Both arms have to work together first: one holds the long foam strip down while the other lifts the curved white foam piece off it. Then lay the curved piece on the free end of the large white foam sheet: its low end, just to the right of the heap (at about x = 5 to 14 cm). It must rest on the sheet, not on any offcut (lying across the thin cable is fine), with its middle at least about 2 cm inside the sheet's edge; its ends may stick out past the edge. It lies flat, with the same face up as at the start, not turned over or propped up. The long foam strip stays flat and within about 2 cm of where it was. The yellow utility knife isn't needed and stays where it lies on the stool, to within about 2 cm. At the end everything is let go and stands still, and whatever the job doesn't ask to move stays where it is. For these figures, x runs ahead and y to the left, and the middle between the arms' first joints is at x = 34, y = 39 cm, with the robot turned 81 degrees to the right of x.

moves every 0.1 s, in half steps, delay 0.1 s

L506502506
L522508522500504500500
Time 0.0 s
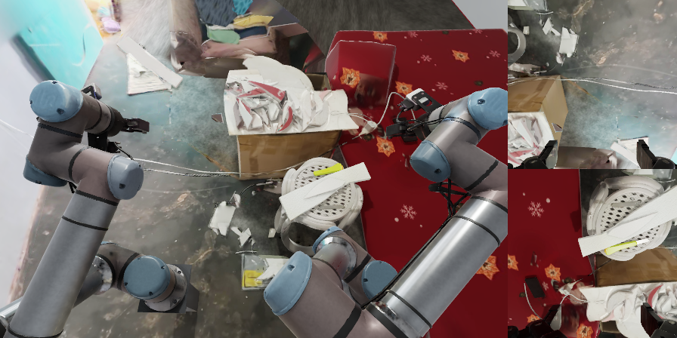C559 R611665379502587549400501503087 L411666381502587548400502502087

L548520546503508501500
L582534578503514501500
L620552604505522501500
L660572625505528501500
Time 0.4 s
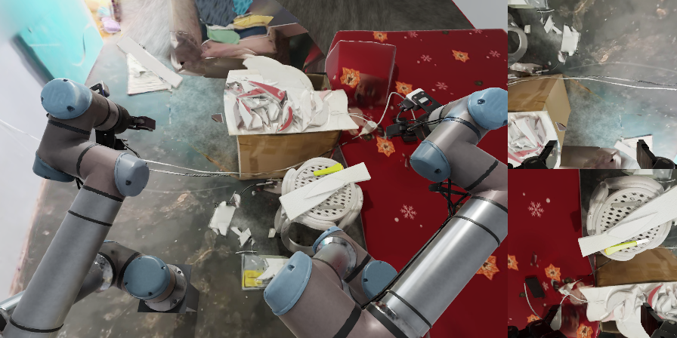C559 R611665379502587549400501503087 L417669388504587549400501506087

L702592633507534500500
L666576603505526501500
L698592598507530500500
L728610588507534500500
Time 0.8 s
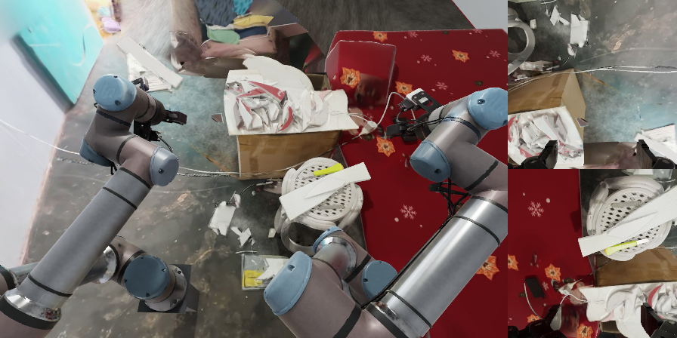C559 R611665379502587549400501503087 L439678403510586550402501518087

L689592567506528499500
L726614556506532499500
L757634537508536498500
L709610522506530499500
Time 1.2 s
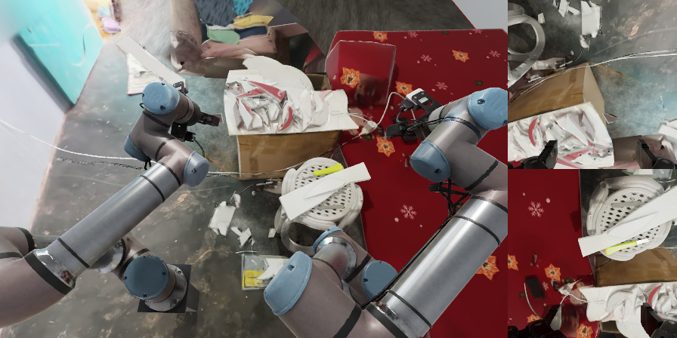C559 R611665379502587549400501503087 L465691411517584551405500531087

L741632502506534499500
L677600495504526500500
L711624470506532499500
L738646444507536496500
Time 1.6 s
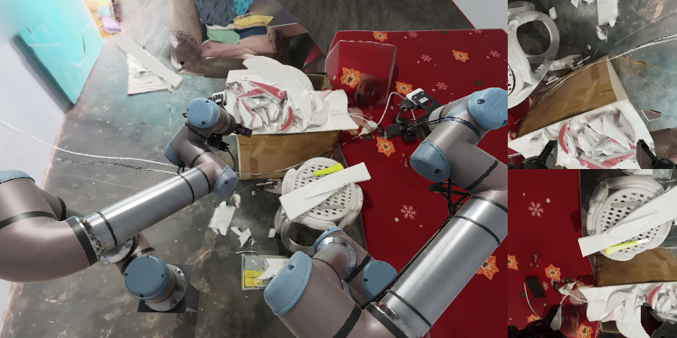C559 R611665379502587549400501503087 L491705412524583550410500543087

L694622448505530497500
L712640419507534496500
L716650394507538496500
L669622409505530497500
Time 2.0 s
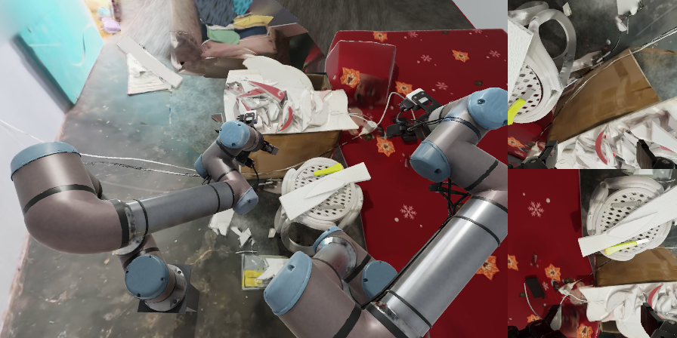C559 R611665379502587549400501503087 L517722405532581548417500556087

L673632384507532496500
L666636367506534494500
L662644349506536494500
L623612376504528495500
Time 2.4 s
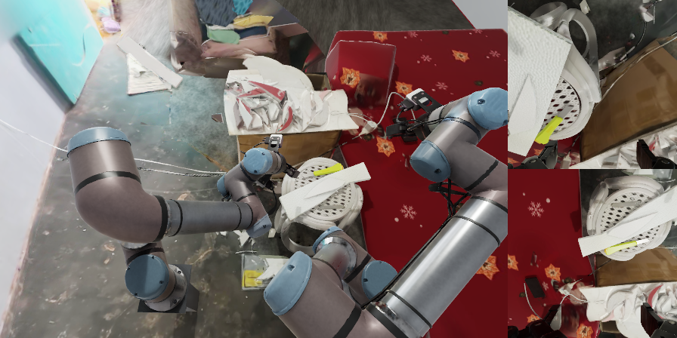C559 R611665379502587549400501503087 L539738391541579545426500567087

L607608374504526495500
L590598376502524496500
L579592381502524496500
L565580393502522496500
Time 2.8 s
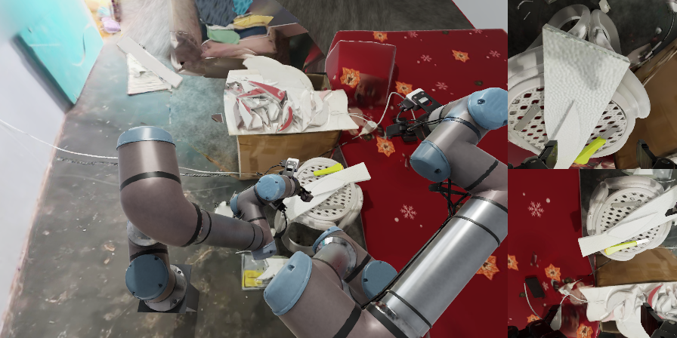C559 R611665379502587549400501503087 L552751375547578542434500575087

L547560417503516498500
L528540445502510499500
L516524468
L507512484
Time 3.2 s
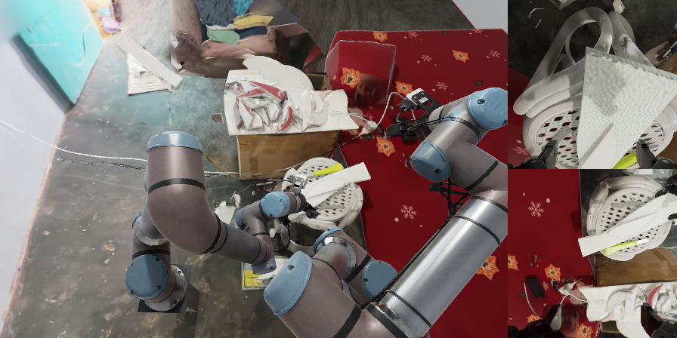C559 R611665379502587549400501503087 L557758366550577539439500579087

L502506492
L502504496
hold
hold
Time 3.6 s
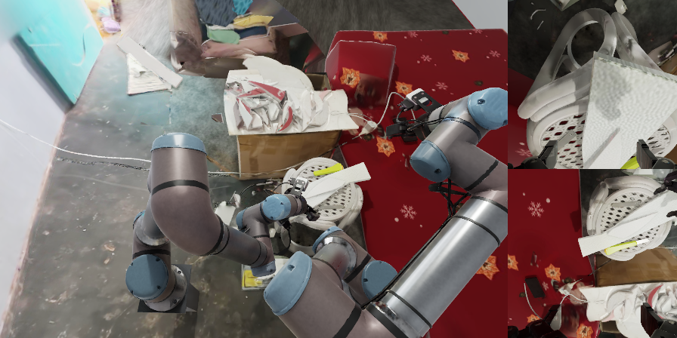C559 R611665379502587549400501503087 L558758365550577539439500579087

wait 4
R501504502500498500500
R501512506498492497500
R502528515494482494500
R502548524492470491500
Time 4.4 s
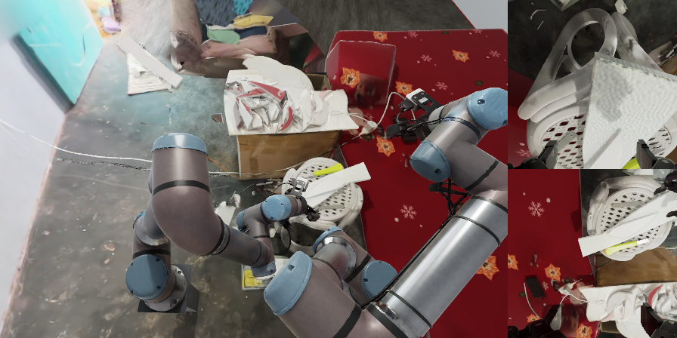C559 R611666379502588548400501501087 L558759365550577539439500579087

R500568532488458486500
R498590540486444483500
R493610548484432479500
R486628552483422478500
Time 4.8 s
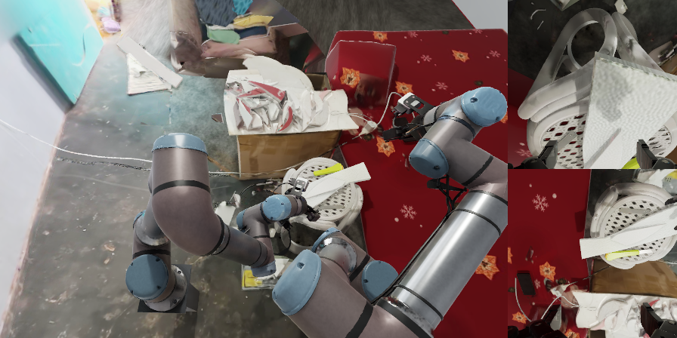C559 R611674383498590544402507482087 L558758365550577539439500579087

R478646554482412476500
R468660553479404475500
R457674550479396475500
R447682544479392475500
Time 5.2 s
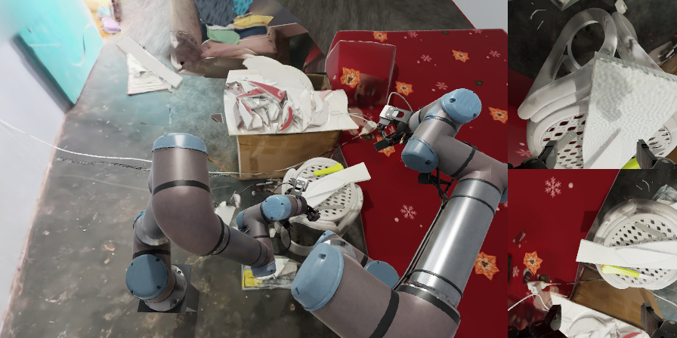C559 R608692389493594535416513447087 L558758365550577539439500579087

R438690536479388475500
R429694525480384477500
R425694513479384480500
R420690502480384481500
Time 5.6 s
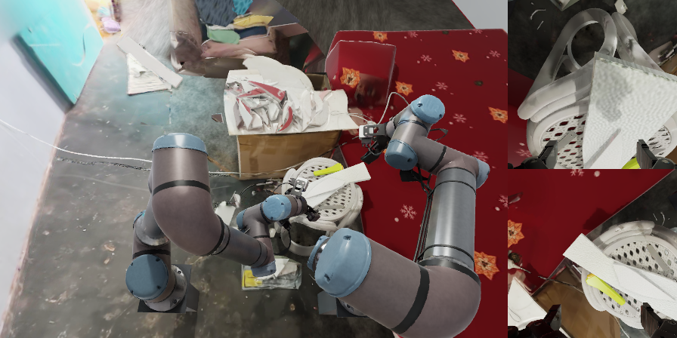C559 R601715394489597522451514414087 L558759365550577539439500579087

R419682491481388483500
R418674482482392485500
R422660473484398488500
R427646470485406490500
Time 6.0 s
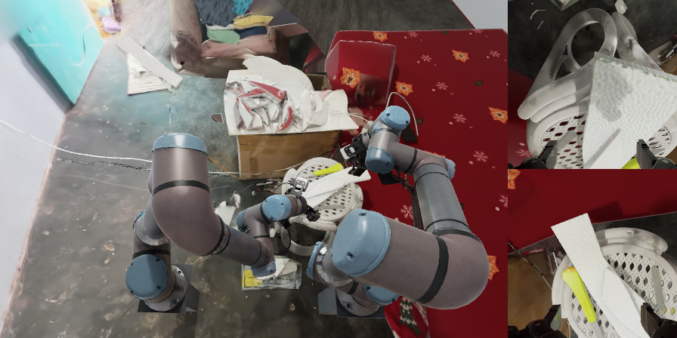C559 R592737393489599509497508400087 L558758365550577539439500579087

R436628465486418492500
R444608467487430494500
R455586470488444495500
R468562477492458498500
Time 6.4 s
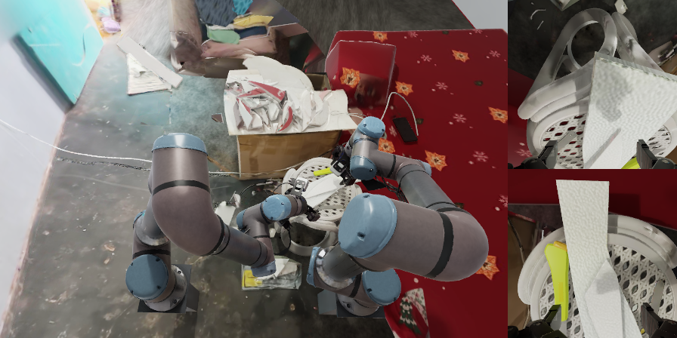C559 R585751389491600500530502405087 L558758365550577539439500579087

R479540484495474499500
R490522490497484499500
R494512494498492501500
R498506497
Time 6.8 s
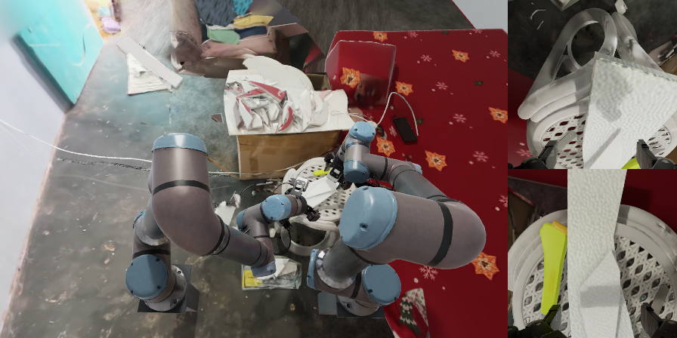C559 R582756387492600497540500408087 L558758365550577539439500579087

R499504498
hold
hold
hold
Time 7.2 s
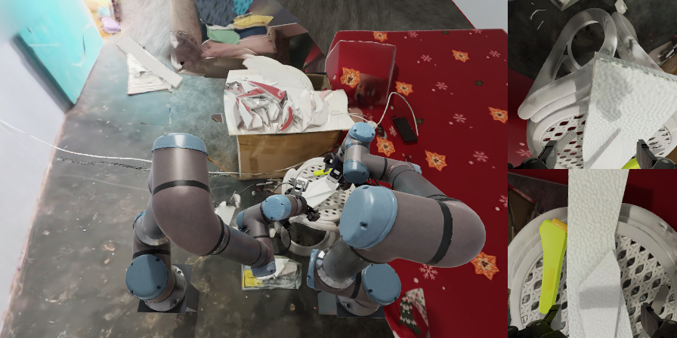C559 R582756387491600496541500409087 L558758365550577539439500579087

hold
hold
R501506502502500499492 L500502500500500500460
R503512501501500497492 L502506499500500500460
R503512501501500497492 L502506499500500500460
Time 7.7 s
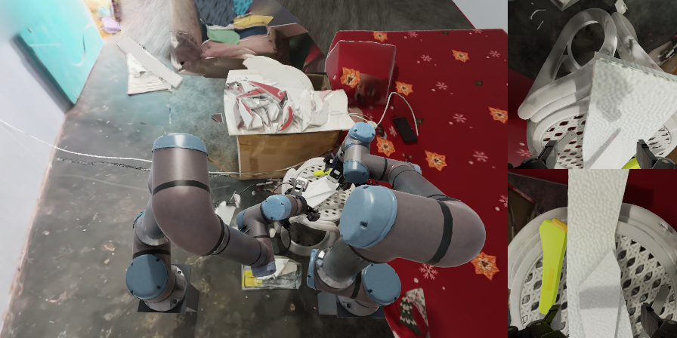C559 R582757387491600496541500409087 L558758365550577539439500579087

R503516501 L503508498
R503518501 L505512497500500500460
R503516501 L506510499500500500460
R503516501 L506510499500500500460
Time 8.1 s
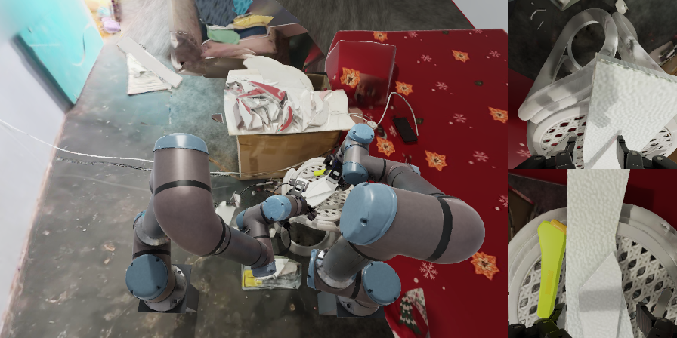C559 R583759387492600496541500409079 L558759364551577539439500579047

R505516501 L506510499500500500460
R505516501 L506508499500500500466
R505514501 L504508500500500500480
R503514501 L504508500500500500492
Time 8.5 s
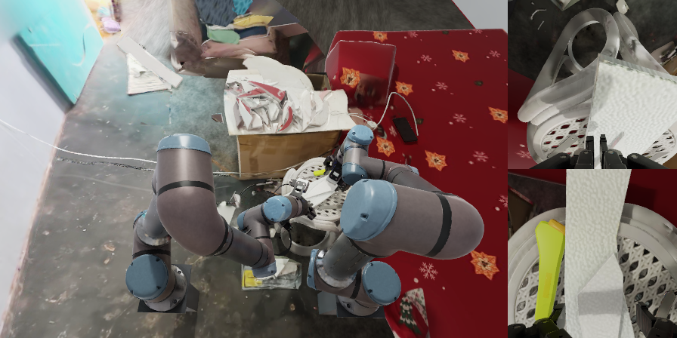C559 R583760387492600496541500409079 L559760364551577539439500579007

R502512499 L503510501500500500493
R500512500 L503512501
R500512500 L502512499
R500510500 L500512500
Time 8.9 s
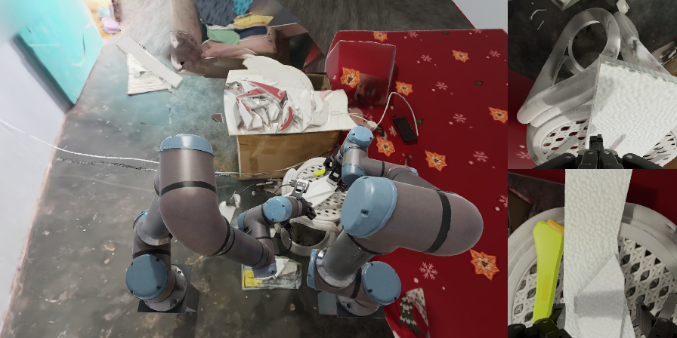C559 R583762387492600496541500409079 L559761364551577539439500579001

R500508500 L500510500
R500508500 L500510500
R500508500 L500510500
R500508500 L500510500
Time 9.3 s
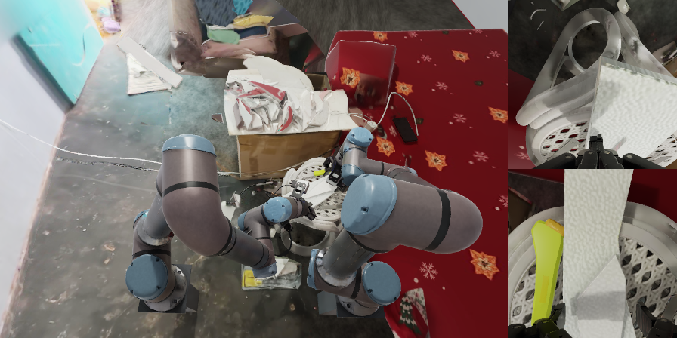C559 R583763388492600496541500409079 L559762364551577539439500579001

R502508499 L500510500
R502508499 L500510500
R502506499 L500508500
R500506500 L500510500
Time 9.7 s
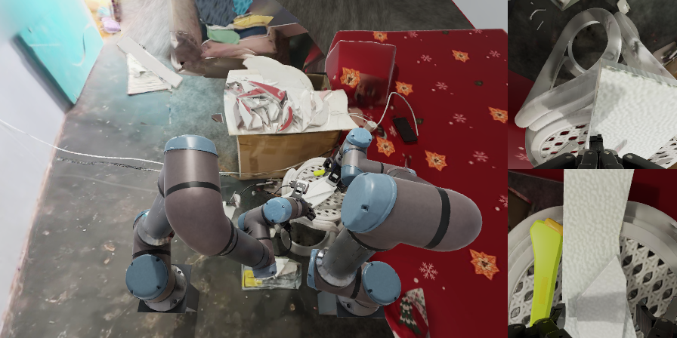C559 R583764388492600496541500409079 L559763364551577539439500579001

R500506500 L500510500
R500506500 L500510500
R500504500 L500510500
L500508500
